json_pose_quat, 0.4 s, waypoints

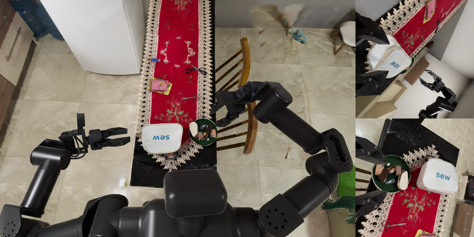R 429 -140 137, -12 46 -88, 97 26 1, 60. L 357 254 103, 24 -93 -27, -76 -35 55, 61. Camera 33 41 1104, 38 -1 -93, 1 -100 2
{"right": {"position": [0.429, -0.140, 0.137], "rotation": [0.191, -0.589, -0.771, -0.150], "gripper": 0.060}, "left": {"position": [0.357, 0.254, 0.103], "rotation": [0.497, 0.746, -0.277, 0.347], "gripper": 0.061}}

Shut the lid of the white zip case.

{"right": {"position": [0.426, -0.146, 0.138], "rotation": [0.190, -0.592, -0.769, -0.151]}, "left": {"position": [0.356, 0.254, 0.103], "gripper": 0.060}}
